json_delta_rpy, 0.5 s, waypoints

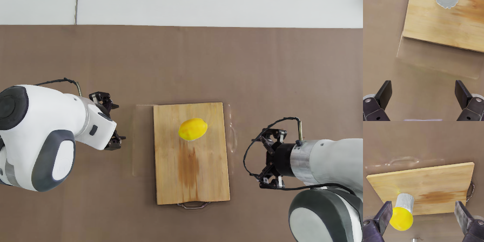R 461 -194 171, 4 37 -93, -100 10 -1, 88. L 557 176 157, 6 -26 -96, -97 -24 0, 88. Camera 462 12 856, 14 -2 -99, 0 -100 2

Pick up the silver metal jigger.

{"right": {"position": {"x": -0.2, "y": 0.0, "z": 0.2}, "grip": 1.00}, "left": {"position": {"x": 26.1, "y": 215.7, "z": 1.7}, "rotation": {"roll": 12.9, "pitch": 2.9, "yaw": -8.0}}}
